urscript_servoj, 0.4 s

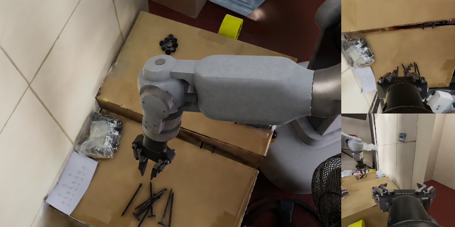R joints -105 57 70 134 42 -32 -22, 422 -329 197, 93 28 -25, 29 -96 1, 102. L joints 149 79 -87 -52 -4 -6 68, 697 132 54, 26 20 -94, -64 77 -2, 21. Camera 744 373 961, -16 -37 -92, -92 40 0
servoj([-1.8261, 0.9989, 1.2205, 2.3465, 0.7396, -0.5614, -0.3859]) # right
rq_move(0) # right
servoj([2.6014, 1.3714, -1.5139, -0.9119, -0.0688, -0.1003, 1.1880]) # left
rq_move(203) # left

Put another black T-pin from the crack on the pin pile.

servoj([2.5980, 1.2720, -1.5881, -0.9539, -0.2202, -0.1975, 1.2667]) # left
rq_move(200) # left
